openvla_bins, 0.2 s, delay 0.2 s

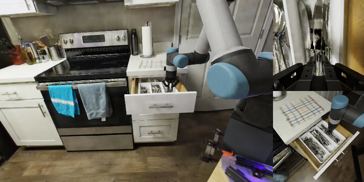R 254 -13 1025, 6 89 46, 99 -1 -10, 10. Camera 355, -6 -89 -46

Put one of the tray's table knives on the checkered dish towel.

128 128 128 128 128 128 0
